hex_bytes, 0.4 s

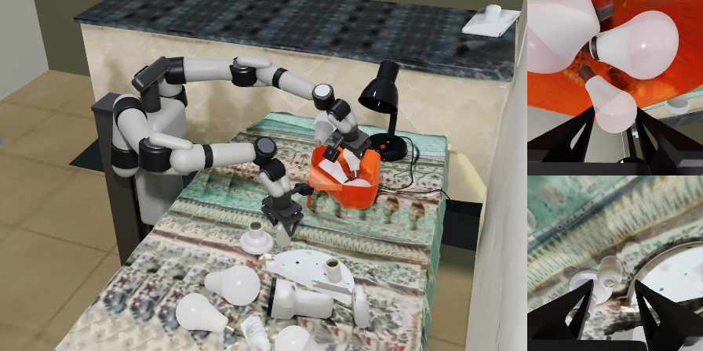R 56 1103 1347, 7 100 5, 67 -1 -75, 64. L 288 1031 1640, 24 91 34, -68 -9 73, 61. Camera 1169, 0 56 83, 100 0 0

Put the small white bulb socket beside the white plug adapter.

7D87FD8EC8008008004F46D8C3C6608B8C11688C53
